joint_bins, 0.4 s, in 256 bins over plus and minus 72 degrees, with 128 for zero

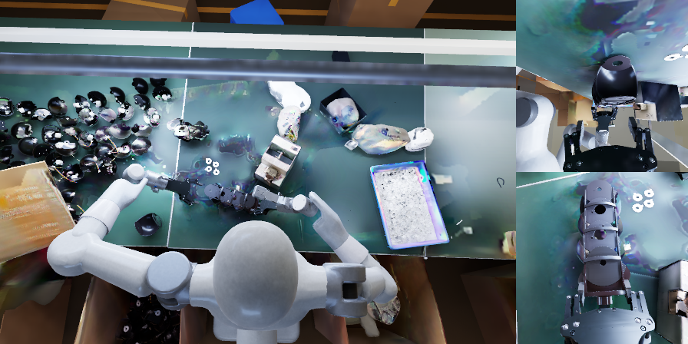R joints 3 35 -38 -117 2 41 43, 289 14 89, 16 69 -70, 97 -24 -1, 59. L joints -66 71 100 -79 131 24 70, 317 260 132, -14 -80 -58, 99 -12 -6, 70. Camera 62 5 1277, 29 1 -96, 3 -100 0

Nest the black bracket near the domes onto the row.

128 128 128 128 128 128 128 67 128 159 129 119 132 131 128 255
